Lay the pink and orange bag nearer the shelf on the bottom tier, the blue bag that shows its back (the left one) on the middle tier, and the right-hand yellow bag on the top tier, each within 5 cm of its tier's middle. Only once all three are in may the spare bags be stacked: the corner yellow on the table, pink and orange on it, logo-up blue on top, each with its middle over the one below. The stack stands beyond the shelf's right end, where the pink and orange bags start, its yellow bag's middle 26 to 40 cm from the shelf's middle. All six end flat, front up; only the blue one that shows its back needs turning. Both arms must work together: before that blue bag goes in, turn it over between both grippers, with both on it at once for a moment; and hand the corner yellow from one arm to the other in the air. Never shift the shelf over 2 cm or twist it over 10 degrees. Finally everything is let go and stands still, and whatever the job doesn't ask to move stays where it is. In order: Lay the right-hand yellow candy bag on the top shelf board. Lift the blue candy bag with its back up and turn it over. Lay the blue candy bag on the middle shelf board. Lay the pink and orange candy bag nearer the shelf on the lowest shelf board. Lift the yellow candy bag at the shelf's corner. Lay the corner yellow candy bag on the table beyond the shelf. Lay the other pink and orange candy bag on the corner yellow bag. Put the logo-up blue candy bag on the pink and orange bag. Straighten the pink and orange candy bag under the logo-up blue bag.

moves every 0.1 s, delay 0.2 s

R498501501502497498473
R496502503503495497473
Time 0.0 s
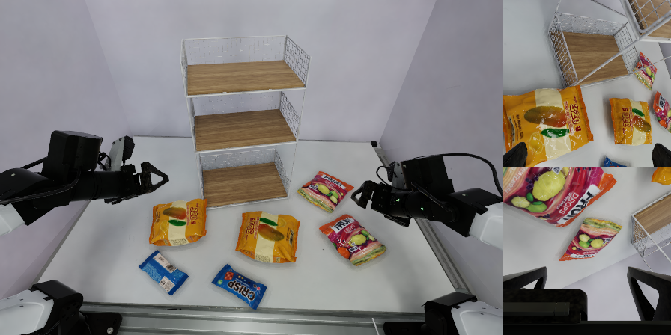C541 R577632367478572566410459514096 L439613363548561563584448486096

R489504506508488492482
R483503511514481488500
R474504515522473482500
R470502518528467477500
R466498517534464474500
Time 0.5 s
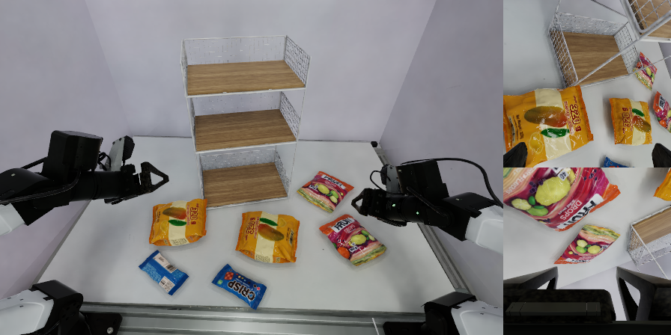C541 R574636366476571566406466502069 L439613363548561563584448486095

R464493517538462472500
R464488514542463471500
R464485511544464471500
R465483507545465472500
R465481504546466473500
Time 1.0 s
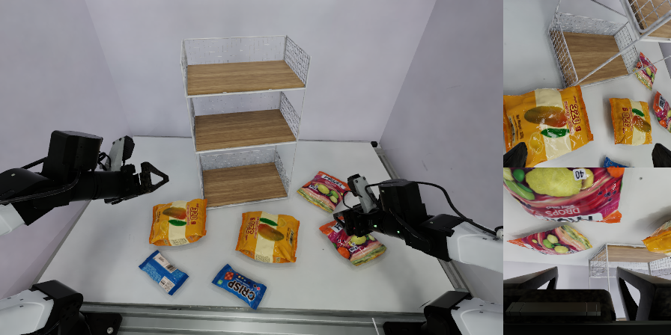C541 R563643366464560571412502453069 L439613363548561563584448486095

R464480501547466473500
R462480497548466474500
R462480493549467475500
R462479489549467476500
R464478485550467477500
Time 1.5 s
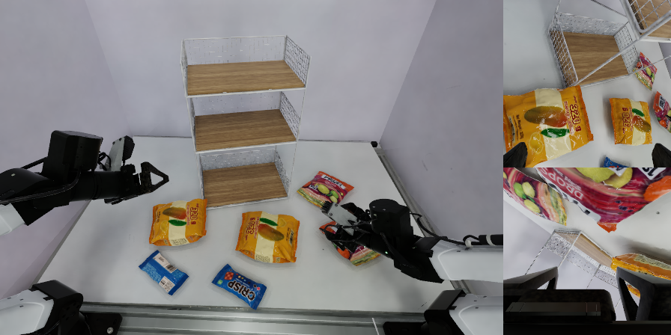C541 R552648364448545573450553432069 L439613363548561563584448486095

R466476482550467477500
R472481482548468476500
R477486483545469474500
R483492488539473475500
R487498490533476477500
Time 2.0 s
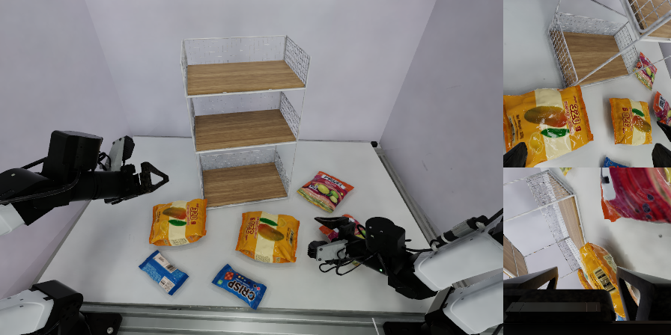C541 R543651357433534566501589454069 L439613363548561563584448486095

R490499493525481482500
R493500495518486487500
R494495497512490494500
R495494499508494498500
R496493500505496500500
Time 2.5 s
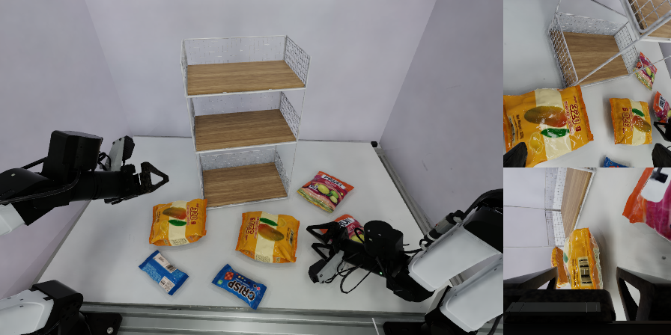C541 R540653354427535558533593485069 L439613363548561563584448486095

R496492501504497502500
R496492501503498502500
R497492501503498503500
R497492502502499503500
R498493502502499502500
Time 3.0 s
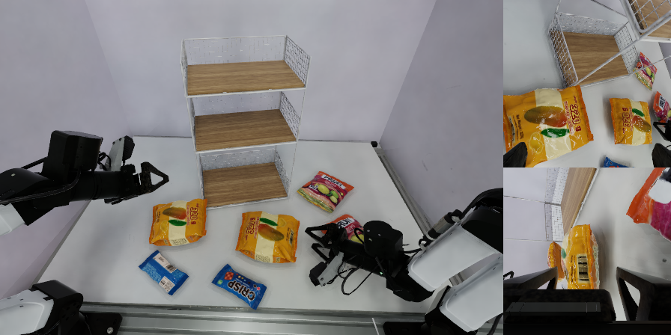C541 R540653353425535556537593490069 L439613363548561563584448486095

R498496501
R499497501
R499497501
R499497501
R499497501
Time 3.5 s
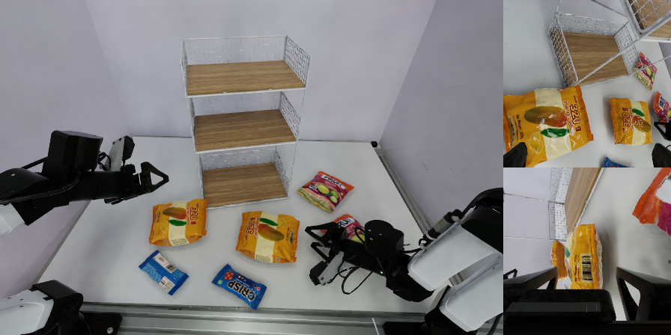C541 R539652353424534556535593492069 L439613363548561563584448486095

R499497501
R499497501
R499498501
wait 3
R499502502
R498503502
R496508503
R495513503
R493515505
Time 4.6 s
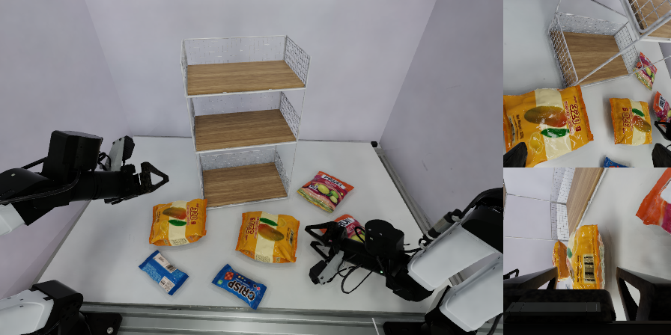C541 R539652354424533556535593493069 L439613363548561563584448486095

R491511505502501502500
R486504508503501503500
R483499509503501503500
R481495511502502503500
R481497510501502503500
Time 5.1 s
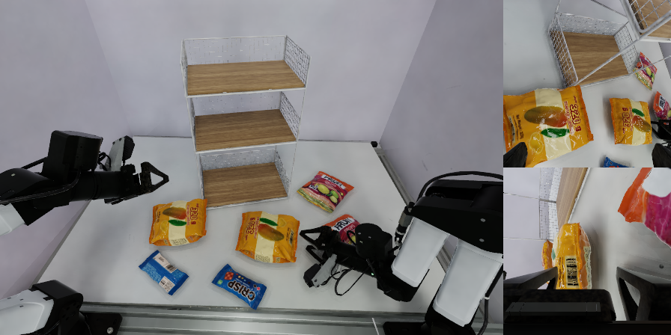C541 R536659355425535555537593491069 L439613363548561563584448486095

R486504507
R492510504497502500500
R497509501497502500500
R499507500497502500500
R500505499497502500460
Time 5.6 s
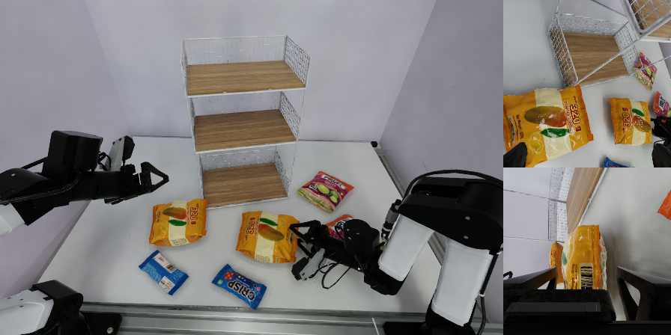C541 R529656359424531557534594495069 L439613363548561563584448486095

R500504499497501500460
R500504499497501500460
R500505499497501500470
R500505499497501500475
R500504498498500500490
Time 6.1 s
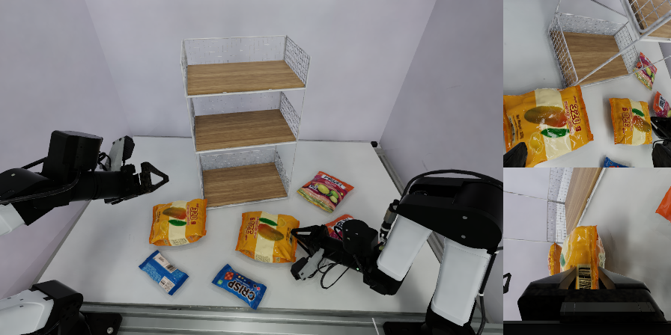C541 R529657359424531557534594494018 L439613363548561563584448486095

R501505498
R501505498
R501504498
R500501499
R500497499
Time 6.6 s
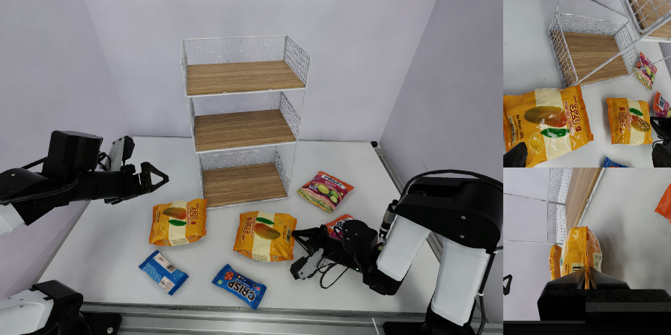C541 R529657359424531558534594494005 L439613363548561563584448486095

R499487500
R499477500
R500468499
R500462500
R498462501503500503498
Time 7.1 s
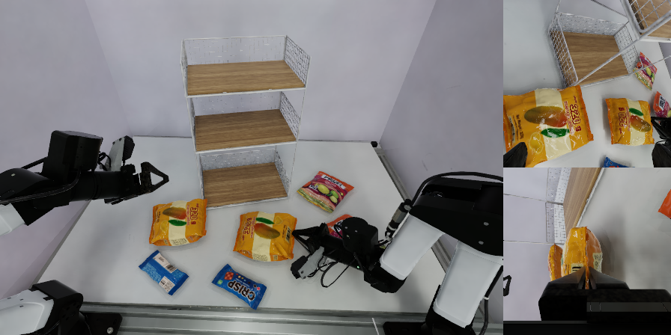C541 R530655359425535557536593491003 L439613363548561563584448486095

R495461504505500505498
R493464506506500507498
R491465508507500508498
R491465509508500509499
R491466509509500509499
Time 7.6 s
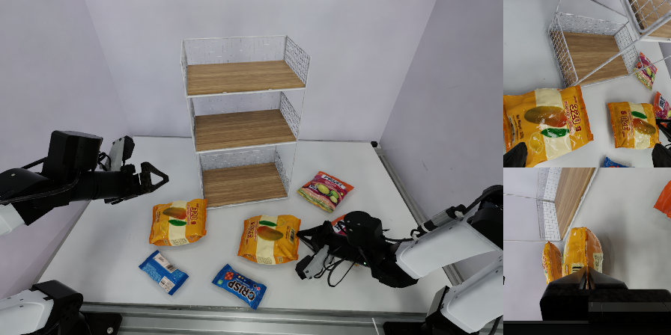C541 R532653356428543554542590485002 L439613363548561563584448486095

R491466509509500509499
R491466509509500509499
R491466509509500509499
R492469508509500509499
R494477506507500507499
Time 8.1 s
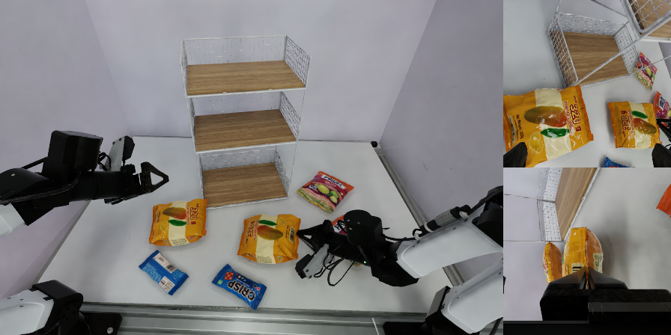C541 R532652357427542555541590486002 L439613363548561563584448486095

R496485504505500505499
R498491502503500503499
R498494501
R499497501
hold
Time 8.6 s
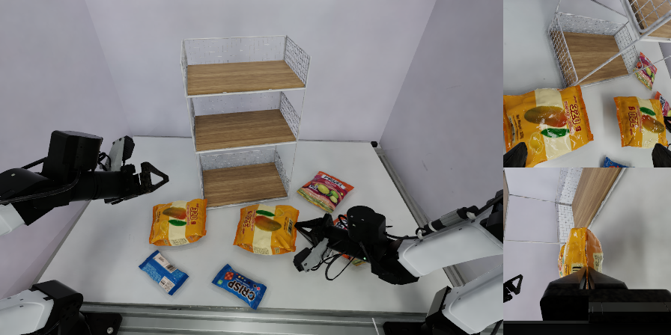C541 R530645358425534557535593491002 L439613363548561563584448486095

hold
hold
R501502500
R501503500
R501503500
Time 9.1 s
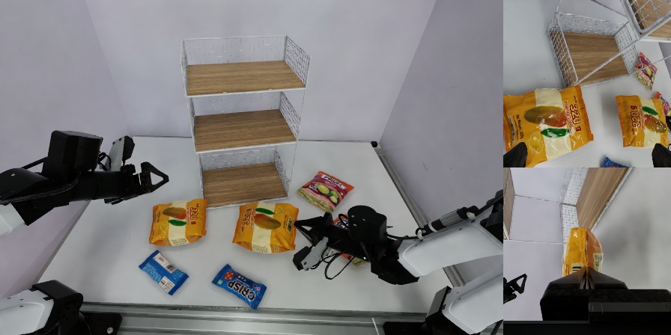C541 R529644359425532557534594493002 L439613363548561563584448486095

R501502500
R501503500
R501502500
R501502500
R498498501 L501503498500502502500
R494494502 L503506496500504505500
R486479505501500501499 L506515489500510511500
R480466506502501502499 L509524482501516518500
R474445504503502504499 L510536473501525527500
R472431502502503505499 L509546467502531534500
R476421496501504505499 L505551461502538538500
R482418492500504504499 L500552458503541540500
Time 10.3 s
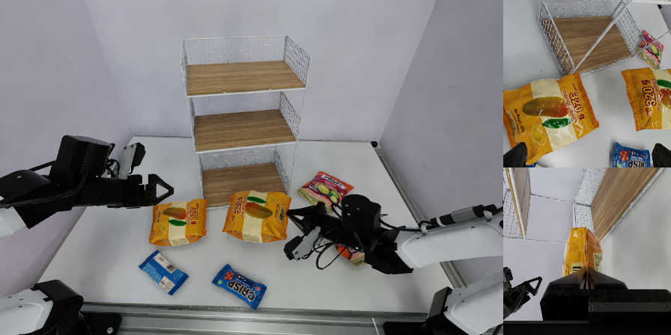C541 R522632361423526558530595497002 L442618357549567556587461471095

R494420486498505503499 L496550458504544541500
R501423482497506502499 L494548458505547541500
R508425486496509503499 L493547460504548540500
R510425492495511504499 L492547463504548539500
R509426506494515507499 L491546466504548538500
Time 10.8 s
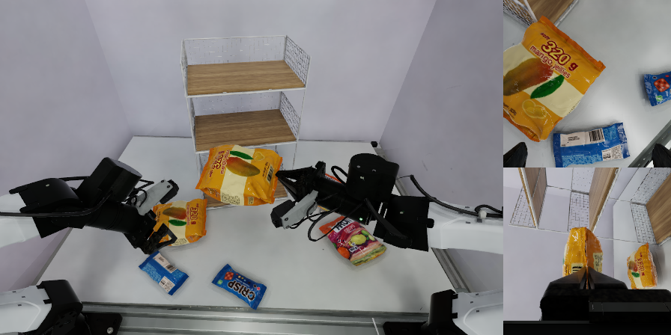C541 R513592356421511560517598504002 L445634342539585535569498428095

R507427517494519510499 L491544469504549537500
R501434530493522512499 L490540473504549536500
R494444539492524512499 L489536476504550535500
R490462546491524508499 L488527484502549533500
R489474549491525505499 L487518492499548532500
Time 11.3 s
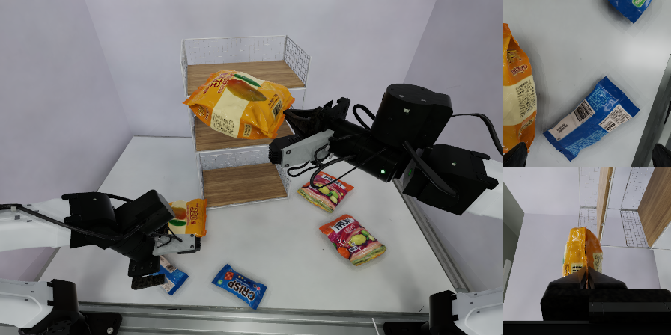C541 R513554359431497572499600502002 L446649330517596520511518402095

R490490554492525499499 L489507503495542527500
R492500558493525495499 L496495511493537522500
R495514562493526490499 L500488514493528514500
R498523565493526487499 L497488513493521510500
R501530558493524486499 L493492506494514508500
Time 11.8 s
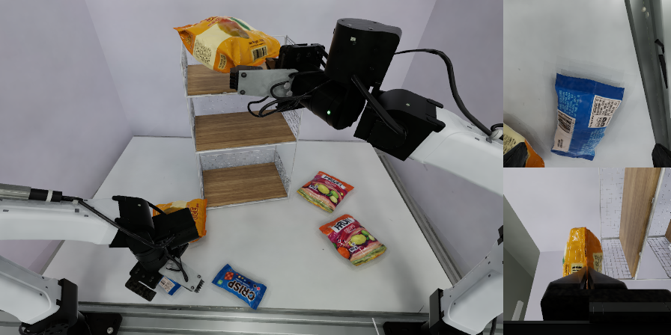C541 R506540377452496588491600499002 L446656328495599513457510410095

R504534550493521486499 L492494501495509507500
R507535536494517487499 L493495498496505505500
R508531526495513488499 L494495498497503504500
R509526514497509491499 L496495499497502503500
R508521508498506494499 L496495499498501503500
